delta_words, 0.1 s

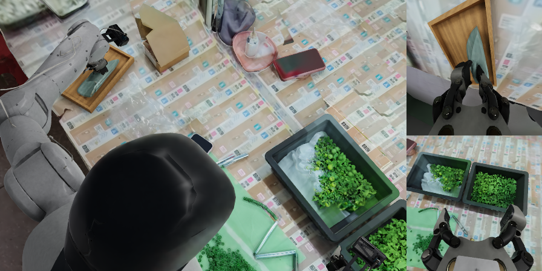R 374 1212 240, 57 58 58, 73 -3 -68, 121. L -334 1368 896, -8 96 28, 66 26 -71, 8. Camera 1451, 0 90 43, 100 0 0

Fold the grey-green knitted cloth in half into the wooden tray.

L right 4 down 8 near 2 tipnear 1 close 8
